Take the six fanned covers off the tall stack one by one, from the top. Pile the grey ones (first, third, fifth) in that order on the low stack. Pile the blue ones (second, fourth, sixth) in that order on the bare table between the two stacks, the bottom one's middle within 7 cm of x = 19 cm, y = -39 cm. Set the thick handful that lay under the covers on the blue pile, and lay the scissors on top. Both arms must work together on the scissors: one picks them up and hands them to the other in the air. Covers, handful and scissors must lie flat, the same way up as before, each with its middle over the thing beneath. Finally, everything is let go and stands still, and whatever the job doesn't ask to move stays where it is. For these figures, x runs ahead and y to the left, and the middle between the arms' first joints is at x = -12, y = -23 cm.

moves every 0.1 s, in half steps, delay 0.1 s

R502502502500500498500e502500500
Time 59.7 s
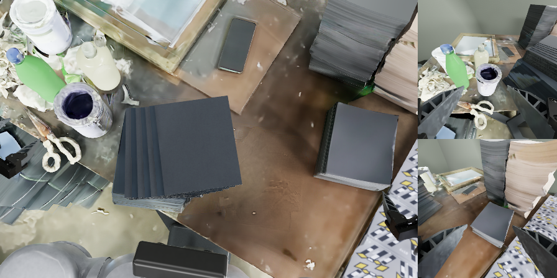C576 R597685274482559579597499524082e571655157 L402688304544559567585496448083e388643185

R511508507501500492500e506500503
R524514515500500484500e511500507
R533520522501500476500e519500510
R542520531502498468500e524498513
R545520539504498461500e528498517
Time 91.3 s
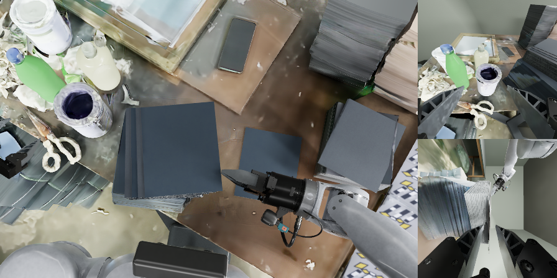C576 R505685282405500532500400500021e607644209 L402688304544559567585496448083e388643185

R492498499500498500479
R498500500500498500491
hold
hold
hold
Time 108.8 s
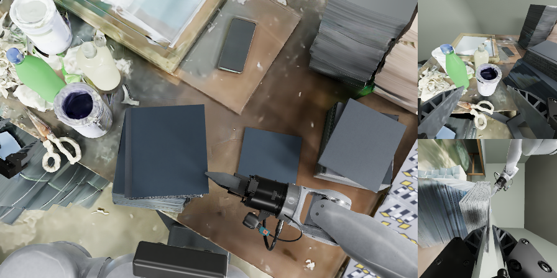C576 R497686281406500534500400500005e608645215 L402688304544559567585496448083e388643185

hold
hold
hold
R512480503
R523462503
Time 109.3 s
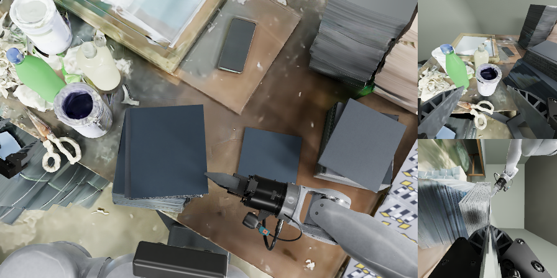C576 R497686281406500533500400501002e608645213 L402688304544559567585496448083e388643185

R550448510502506496499
R570446514499510494499
R585444520501512494499
R589444520501512492499
R589444520499512492499
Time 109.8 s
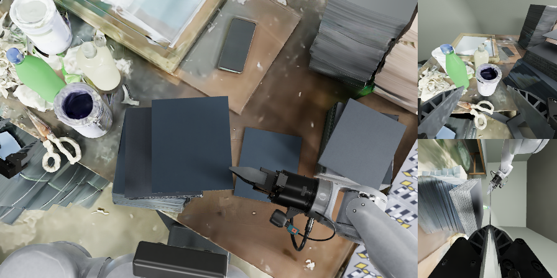C576 R511674282407505536496400503002e604644195 L402688304544559567585496448083e388643185

R587446518499510492499
R574456516501508492499
R562464513501508494499
R533482508500506496499
R513496505
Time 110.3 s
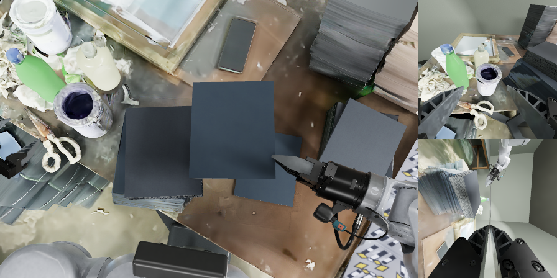C576 R528663286410510542491401505002e599643183 L402688304544559567585496448083e388643185

hold
hold
hold
R502506504e500502502
R514520515500506500499e502502504
R529542527500512498499e505504507
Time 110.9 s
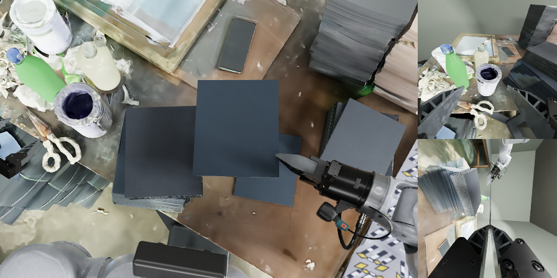C576 R530663287411511543490401505002e599643183 L402688304544559567585496448083e388643185

R542566533498516496499e505506511
R552588536497518494499e508506515
R556604530499518490499e510506519
R554620518499516488499e510508519
R550628500496510486499e510508521
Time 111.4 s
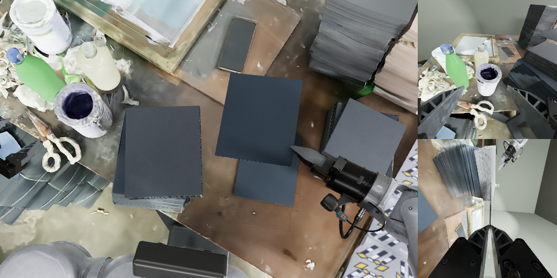C576 R542684294419517556484401506002e600644186 L402688304544559567585496448083e388643185

R544632483496506482499e508508521
R539628467498500482499e508506519
R529620452498494482499e508506519
R520606445498492484499e506504517
R512584444499490488499e506502513
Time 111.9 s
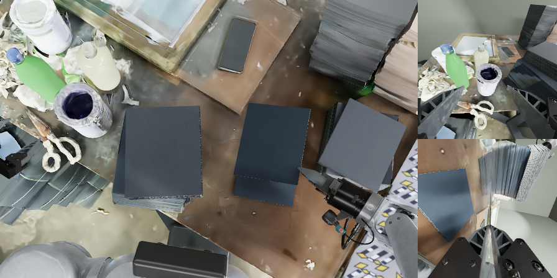C576 R551716287423530557469405507002e602646190 L402688304544559567585496448083e388643185

R507562453497490490499e503502512
R505536471497494494499e503502508
R503514490e500502504
R500504498
R500500500
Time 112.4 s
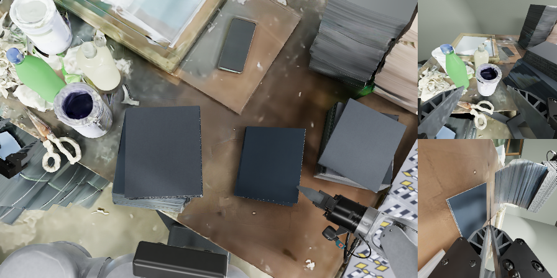C576 R553727279422535552463407506002e603646192 L402688304544559567585496448083e388643185

hold
hold
R498510500
R498520500
R500524500500500500514
R500524498498500498505
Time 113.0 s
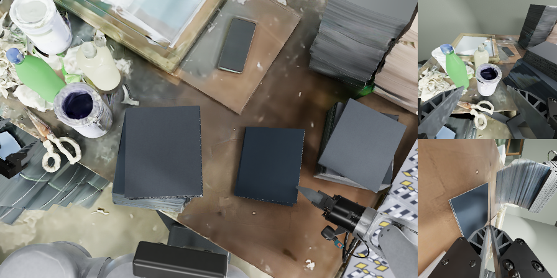C576 R553729279422535553463407506003e604647194 L402688304544559567585496448083e388643185

R502526498489500493500
R504526500483500490500
R502520502483502490508
R502522502483502488508
R500522500483502490507
